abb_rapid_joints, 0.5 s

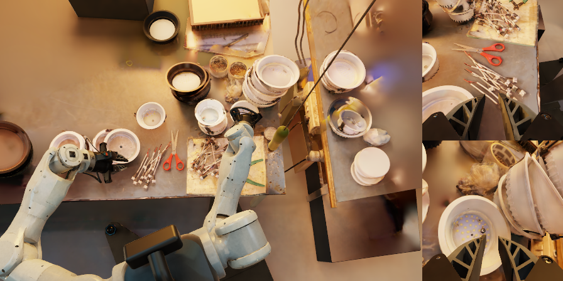R joints -81 -99 125 -106 -77 39 53, 428 -453 81, 55 -42 -72, -4 -88 48, 15. L joints 22 -44 -8 -85 -28 16 -63, 417 65 128, -11 -60 -79, -98 18 0, 17. Camera 5 -115 1377, 28 -12 -95, -39 -92 0
T_ROB_R: MoveAbsJ [-81.3,-98.9,124.8,-106.4,-76.9,39.1,52.8], vmax, fine, tool0;
T_ROB_R: g_MoveTo 15.3;
T_ROB_L: MoveAbsJ [22.2,-44.0,-7.9,-85.3,-27.9,16.0,-62.9], vmax, fine, tool0;
T_ROB_L: g_MoveTo 17.5;

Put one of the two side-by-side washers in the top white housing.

T_ROB_R: MoveAbsJ [-85.5,-95.6,122.2,-108.9,-63.2,38.7,41.9], vmax, fine, tool0;
T_ROB_R: g_MoveTo 14.3;
T_ROB_L: g_MoveTo 18.1;
